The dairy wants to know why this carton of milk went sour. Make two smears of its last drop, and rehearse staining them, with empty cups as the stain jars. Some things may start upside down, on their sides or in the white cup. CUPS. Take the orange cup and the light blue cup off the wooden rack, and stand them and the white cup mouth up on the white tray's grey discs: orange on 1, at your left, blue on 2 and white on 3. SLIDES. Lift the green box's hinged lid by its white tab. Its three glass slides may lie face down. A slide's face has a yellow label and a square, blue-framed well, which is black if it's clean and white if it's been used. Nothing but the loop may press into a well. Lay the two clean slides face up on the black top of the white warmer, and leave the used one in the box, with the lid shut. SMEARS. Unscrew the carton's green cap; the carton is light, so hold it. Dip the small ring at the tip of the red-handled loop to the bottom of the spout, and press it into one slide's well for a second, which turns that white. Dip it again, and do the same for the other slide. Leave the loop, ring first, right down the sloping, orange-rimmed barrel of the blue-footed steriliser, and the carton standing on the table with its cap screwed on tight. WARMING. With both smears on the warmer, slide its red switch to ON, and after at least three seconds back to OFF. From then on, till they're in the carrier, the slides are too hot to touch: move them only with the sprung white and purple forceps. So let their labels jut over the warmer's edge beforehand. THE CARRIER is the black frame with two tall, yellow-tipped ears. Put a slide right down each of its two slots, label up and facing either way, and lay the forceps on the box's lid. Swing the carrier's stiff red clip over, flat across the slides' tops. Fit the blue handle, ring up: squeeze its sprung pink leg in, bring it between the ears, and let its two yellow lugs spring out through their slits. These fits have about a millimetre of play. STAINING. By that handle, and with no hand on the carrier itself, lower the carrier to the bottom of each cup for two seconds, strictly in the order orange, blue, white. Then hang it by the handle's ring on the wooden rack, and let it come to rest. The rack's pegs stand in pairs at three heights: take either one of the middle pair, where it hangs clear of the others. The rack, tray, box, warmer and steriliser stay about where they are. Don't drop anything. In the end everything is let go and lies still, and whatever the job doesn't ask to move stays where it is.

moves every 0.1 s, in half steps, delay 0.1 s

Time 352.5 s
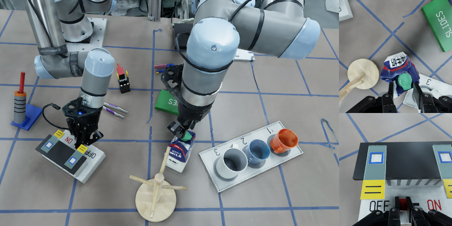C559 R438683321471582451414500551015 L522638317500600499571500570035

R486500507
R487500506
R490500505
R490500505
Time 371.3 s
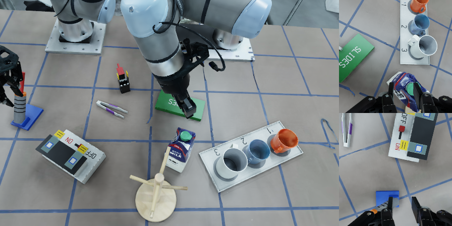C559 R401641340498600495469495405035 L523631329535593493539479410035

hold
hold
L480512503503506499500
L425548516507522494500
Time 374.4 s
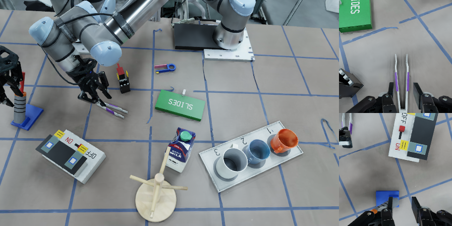C559 R401641340498600495469495405035 L455683368546586479459500409035

L513524494500500500509
L513524494
L513524494
L513522494
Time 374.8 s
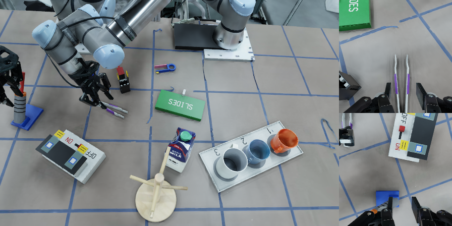C559 R401641340498600495469495405035 L457686367546587479460500409044

L510518495
L510516497
L510516497
L510516497
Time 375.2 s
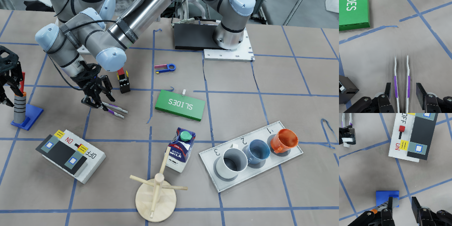C559 R401641340498600495469495405035 L458688366546586479459500409044

L508516497
L507514498
L507512498
L507512498
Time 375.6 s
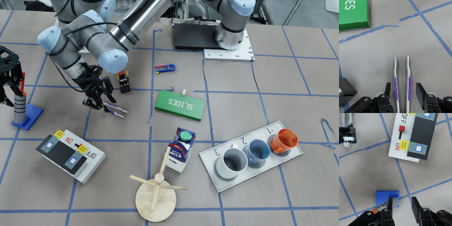C559 R401641340498600495469495405035 L459690366546586479459500409044

L507510498
L505510498
L505510498
L504510500
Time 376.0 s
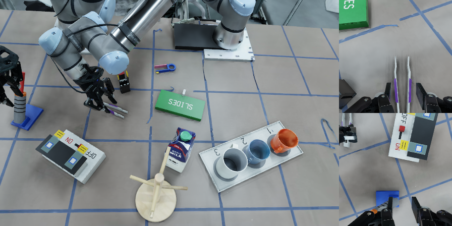C559 R401641340498600495469495405035 L459691366546586479459500409044

L504510500
L504510500
L504510500
L504510500
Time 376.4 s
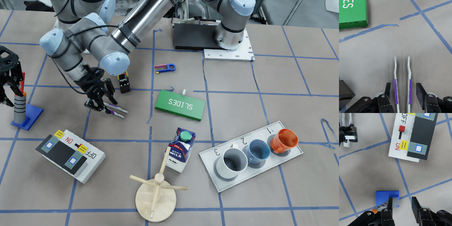C559 R401641340498600495469495405035 L460691366546586479459500409044

L505510498
L505508498
L504508500
L504506500
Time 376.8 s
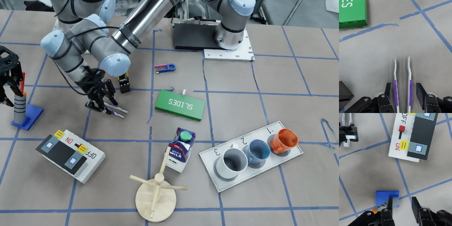C559 R401641340498600495469495405035 L460692365546586479459500409044

L502504501
hold
hold
hold
L502502501500498500460
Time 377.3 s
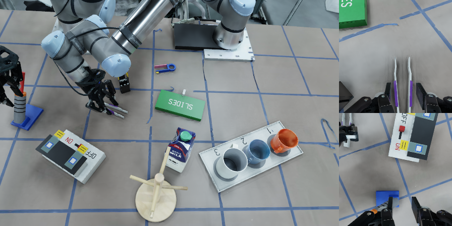C559 R401641340498600495469495405035 L460693365546586479459500409044

L502500501500498500460
L500500500500498500460
hold
L500500500500500500467
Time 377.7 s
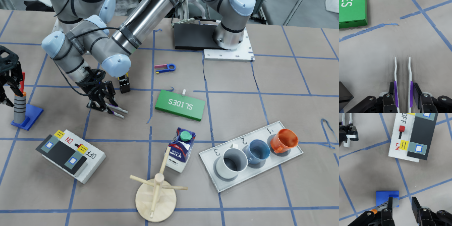C559 R401641340498600495469495405035 L461693365546586480460500408025

L500498500500500500483
L498498499500500500484
L498498499500500500484
L498486499500500500484
L498476499
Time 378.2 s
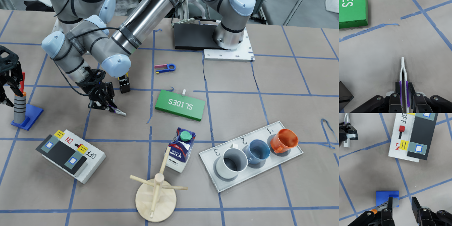C559 R401641340498600495469495405035 L461693365546586480460500408016

L500472500
L500464500
L500458500
L500466500
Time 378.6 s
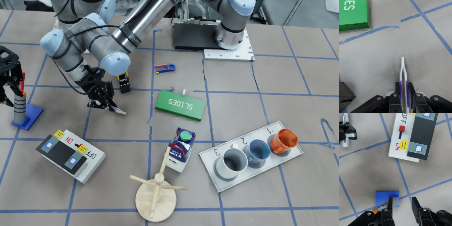C559 R401641340498600495469495405035 L461690365547586480460500408016

L498474499
L498482499
L498488499
L498492499
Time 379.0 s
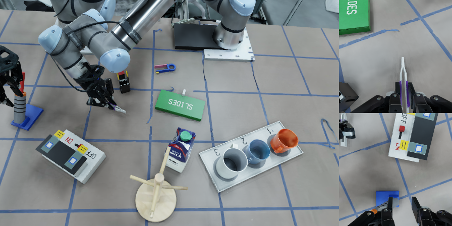C559 R401641340498600495469495405035 L461687365547586480460500408016

L500494500
L500494500
hold
hold
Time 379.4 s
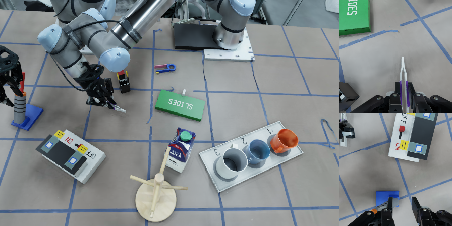C559 R401641340498600495469495405035 L461687365546586480460500408016

hold
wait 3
L502502501501498503490
L506498502504490506490
L511494504507476514490
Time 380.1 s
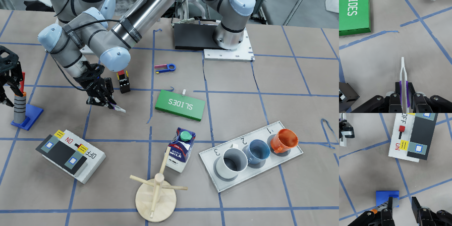C559 R401641340498600495469495405035 L461687366546587480460500408016

L517488507511460521490
L523478513514444529490
L523466518520426536490
L523452522524410542490
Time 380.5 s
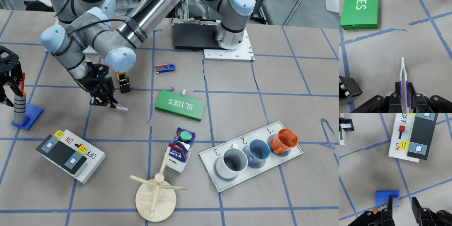C559 R401641340498600495469495405035 L463685367540591492477501403016

L519434523529396546490
L513414522535384548490
L505392519539376548490
L497370514546370548490
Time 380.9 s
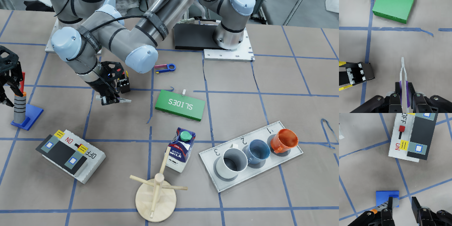C559 R401641340498600495469495405035 L465678369522596514513511401016

L489348506550366548490
L484328496554366547490
L482312484559368547490
L483300472562372544490
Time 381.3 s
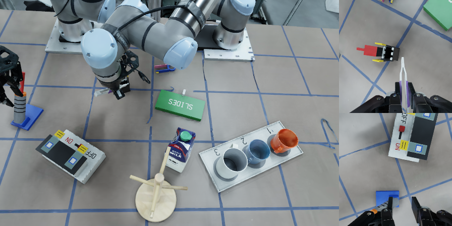C559 R401641340498600495469495405035 L464662371488593536558536426016

L488294461565380543490
L493292452566390541490
L500300446562402539490
L506314446556416537490
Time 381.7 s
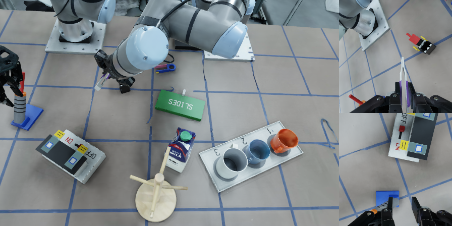C559 R401641340498600495469495405035 L462638367452576543575561474016

L512336449550430532490
L513364456541444527490
L511400466531460521490
L509436478521474513490
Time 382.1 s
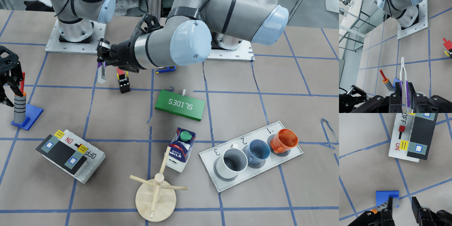C559 R401641340498600495469495405035 L463618361429559538567573511016

L505462487512486507490
L503480493507492503490
L501490496
L501494498
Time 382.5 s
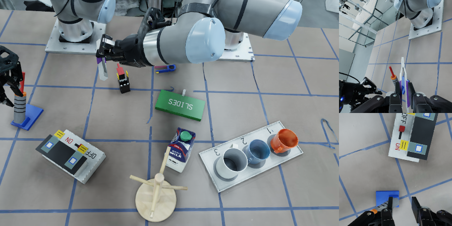C559 R401641340498600495469495405035 L463612359424554536563575521016

L501496498
hold
hold
hold
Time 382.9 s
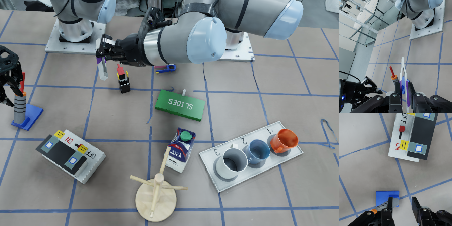C559 R401641340498600495469495405035 L464611359424553536563574523016

R504506501501498498500
R515524510505490493500
R534552524512482485500
R556584544518470475500
R579614566525460463500
R602634585528450451500
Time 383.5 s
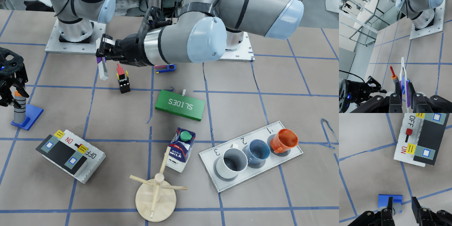C559 R406647343505600500477501403035 L464611358424553536563574523016

R622646604528444440500
R637648621528440429500
R650642632525442422500
R657628642520444416500
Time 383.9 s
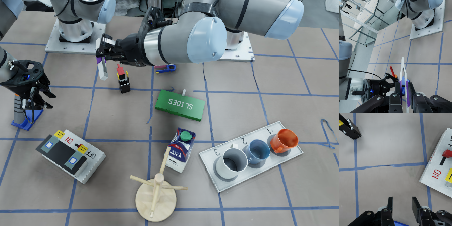C559 R418663354525596514499515401035 L464611358424553536563575523016

R661610643516450412500
R658588640509458411500
R650568632505466412500
R639550622503476417500
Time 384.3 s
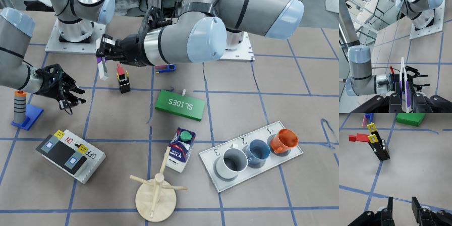C559 R437677370552580529527517405035 L464611358424554536563575523016

R623534607500482425500
R605522589498490435500
R584512570497494447500
R560506550496498462500
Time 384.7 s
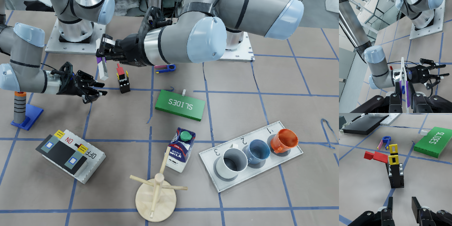C559 R452682384572560535539507408035 L464611358424554536563575523016

R538504530497500475500
R521502517499500487500
R512502509498500493500
R507500505
